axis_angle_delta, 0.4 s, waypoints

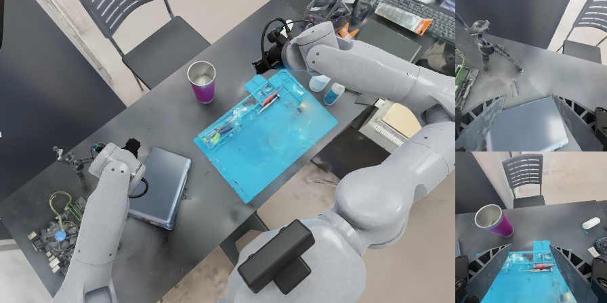R 454 -345 229, 58 5 -81, -2 -100 -8, 63. L 485 162 141, 43 9 -90, 32 -95 6, 78. Camera 138 30 953, 21 -16 -97, -61 -79 0

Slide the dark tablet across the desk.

right position: -5.9 -7.2 2.5; rotation: -0.74 0.47 -0.48 0.7; gripper: 6.4
left position: 1.0 -1.6 -5.4; rotation: -0.19 0.73 0.66 13.9; gripper: 7.8
